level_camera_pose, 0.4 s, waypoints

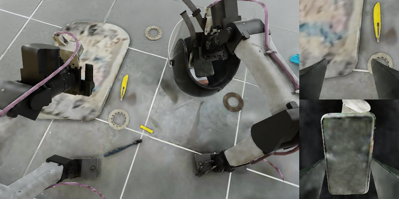R 228 552 353, -4 90 44, 100 0 10, 73. L -228 518 228, 14 76 63, 97 0 -22, 74. Camera 728, 2 95 30, 100 -2 0
R557638338496590544600500510073 L443630307514576563597500478074

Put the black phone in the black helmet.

R558645338496588548599499511031 L443630307514576563598500478074
